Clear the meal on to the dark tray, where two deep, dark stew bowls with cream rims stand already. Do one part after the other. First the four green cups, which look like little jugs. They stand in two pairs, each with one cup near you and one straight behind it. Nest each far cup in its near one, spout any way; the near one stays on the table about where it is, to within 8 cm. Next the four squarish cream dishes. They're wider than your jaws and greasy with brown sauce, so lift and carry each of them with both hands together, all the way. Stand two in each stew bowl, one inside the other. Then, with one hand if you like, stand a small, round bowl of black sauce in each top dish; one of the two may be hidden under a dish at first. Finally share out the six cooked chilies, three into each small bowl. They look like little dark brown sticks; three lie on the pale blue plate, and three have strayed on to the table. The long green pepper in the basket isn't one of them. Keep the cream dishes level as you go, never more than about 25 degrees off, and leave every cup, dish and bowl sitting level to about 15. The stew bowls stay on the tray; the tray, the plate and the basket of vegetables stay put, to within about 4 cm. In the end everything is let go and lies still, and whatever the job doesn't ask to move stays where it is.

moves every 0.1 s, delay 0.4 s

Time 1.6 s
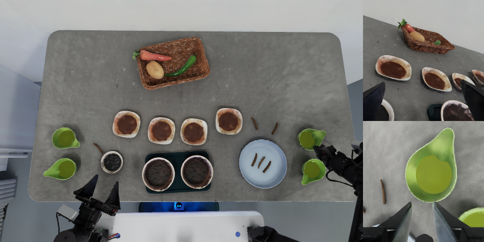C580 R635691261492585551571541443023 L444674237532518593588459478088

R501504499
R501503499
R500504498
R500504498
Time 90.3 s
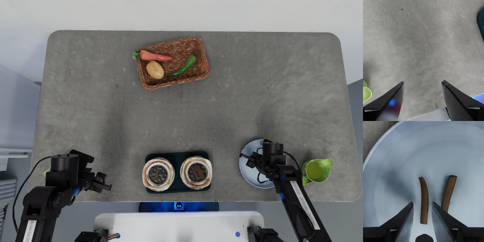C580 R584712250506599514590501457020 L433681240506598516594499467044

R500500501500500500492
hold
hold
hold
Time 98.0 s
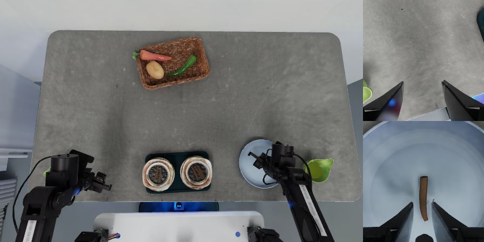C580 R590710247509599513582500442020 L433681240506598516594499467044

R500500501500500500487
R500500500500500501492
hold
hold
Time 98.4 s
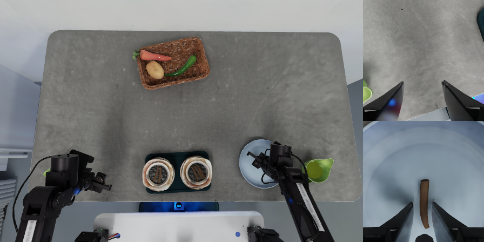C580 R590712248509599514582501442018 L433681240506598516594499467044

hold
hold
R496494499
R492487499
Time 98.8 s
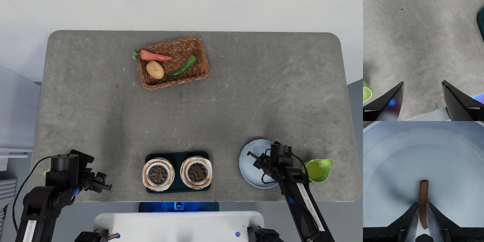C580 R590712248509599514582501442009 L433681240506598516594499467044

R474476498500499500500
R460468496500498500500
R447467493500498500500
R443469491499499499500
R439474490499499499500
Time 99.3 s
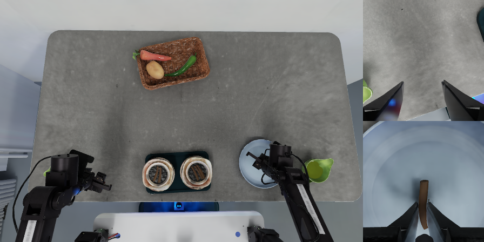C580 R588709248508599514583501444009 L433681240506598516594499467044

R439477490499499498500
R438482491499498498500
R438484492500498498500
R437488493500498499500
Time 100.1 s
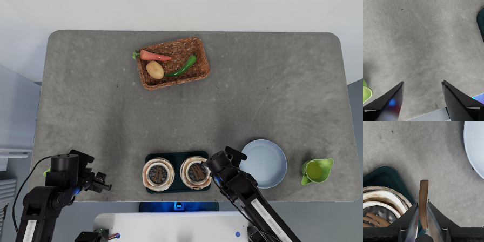C580 R540690241505599514590502456009 L433681240506598516594499467044

R437502494501498498500
R441508495501498498500
R445511495
R466514497501500497500
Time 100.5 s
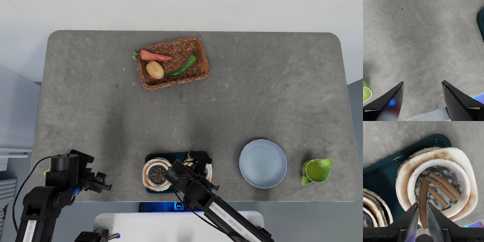C580 R514688238503599515593503462009 L433681240506598516594499467044

R484516499501501497500
R498512502501501497500
R500508503
R501505502
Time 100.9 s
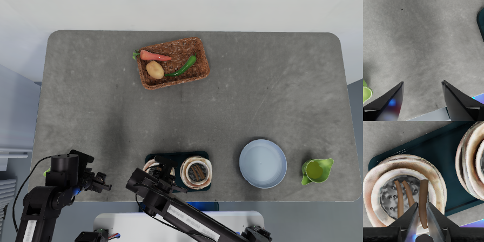C580 R490691235502599515594503466009 L433681240506598516594499467044

R502505501
R502504501
R502503502
R503502502
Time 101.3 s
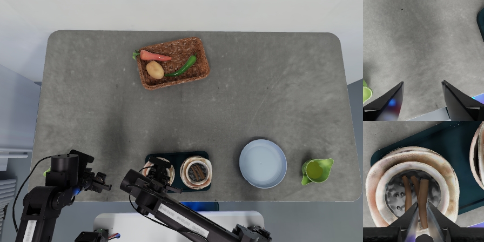C580 R487695234504599514594501466009 L433681240506598516594499467044

R503502502
R503502502
R502502501
hold
hold
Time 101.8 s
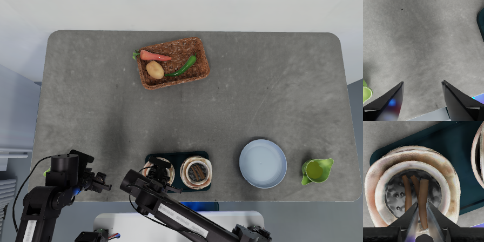C580 R487695234504599515594501466009 L433681240506598516594499467044

hold
R500499500500500500507
R500498500500500500507
R503492498500500500516
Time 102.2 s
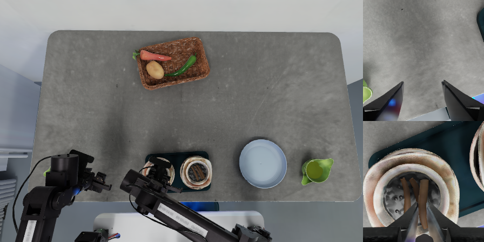C580 R488696235505599516594500466009 L433681240506598516594499467044

R506485496500500501513
R523477485500500501518
R538474474500500501512
R546474469500500500515
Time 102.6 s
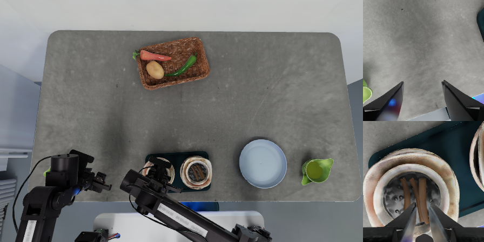C580 R488696234505599516594500466016 L433681240506598516594499467044

R546477469500500501510
R535483477500501500506
R523488484
R510495493
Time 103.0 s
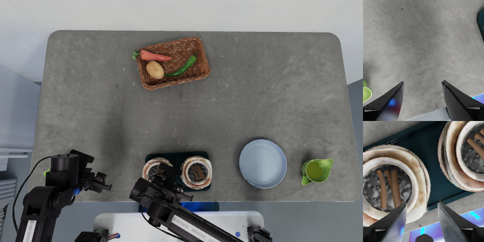C580 R498688228505599516594501466037 L433681240506598516594499467044

R504497497
hold
hold
hold
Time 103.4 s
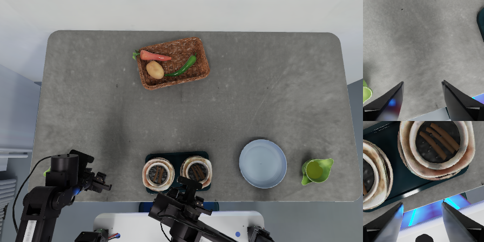C580 R511682221505599515594500466044 L433681240506598516594499467044

hold
hold
hold
hold
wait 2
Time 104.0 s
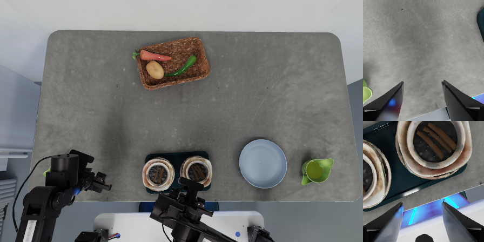C580 R511682220505599516594501465044 L433681240506598516594499467044

hold
hold
hold
hold
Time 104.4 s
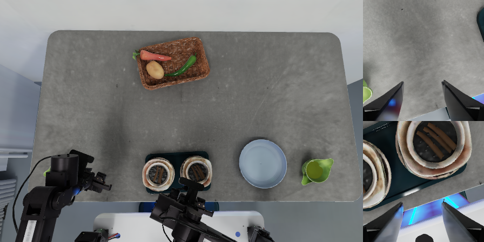C580 R511682220505599516594501465044 L433681240506598516594499467044

hold
hold
hold
hold
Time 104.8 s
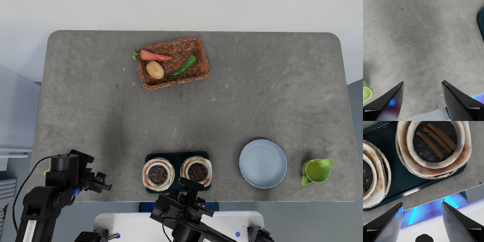C580 R511682220505599516594501465044 L433681240506598516594499467044

hold
hold
hold
hold
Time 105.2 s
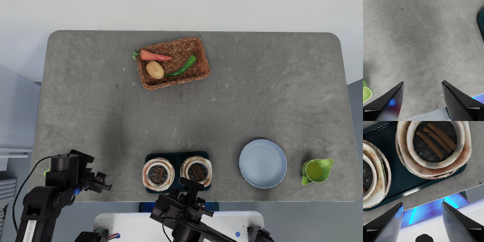C580 R511682220505599516594501465044 L433681240506598516594499467044

done
